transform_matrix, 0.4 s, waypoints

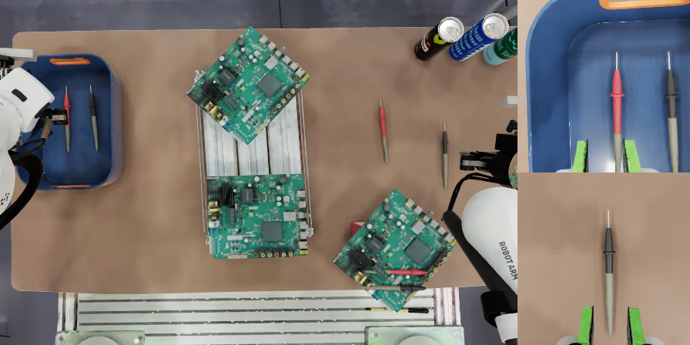R 510 -434 113, 20 0 -98, -2 -100 0, 27. L 602 426 113, 26 18 -95, 3 -98 -18, 25. Camera 455 0 846, 4 -1 -100, -1 -100 1
right matrix: 0.979 -0.015 0.205 0.510 -0.015 -1.000 -0.002 -0.434 0.205 -0.001 -0.979 0.113; gripper: 0.027
left matrix: 0.966 0.026 0.256 0.602 -0.020 -0.984 0.177 0.426 0.257 -0.176 -0.950 0.113; gripper: 0.025

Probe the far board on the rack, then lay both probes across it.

right matrix: 0.978 -0.012 0.207 0.511 -0.012 -1.000 -0.001 -0.432 0.207 -0.001 -0.978 0.074
left matrix: 0.966 0.027 0.256 0.602 -0.020 -0.984 0.178 0.426 0.257 -0.177 -0.950 0.113; gripper: 0.024
